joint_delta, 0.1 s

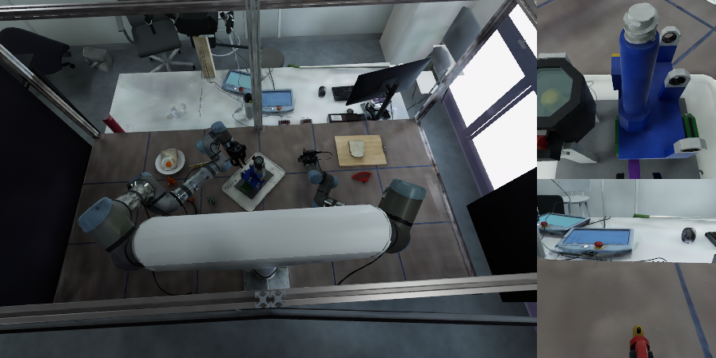R joints 37 -63 70 -31 64 59, 705 -311 77, 84 2 -54, 3 -100 1, 8. L joints -52 -144 -60 -108 -152 77, 602 105 166, -32 -36 -88, -74 67 -1, 25. Camera -192 -6 1651, 42 -3 -91, -7 -100 0

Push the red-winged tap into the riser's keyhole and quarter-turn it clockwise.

R500499502493496506492 L500500500500500500499
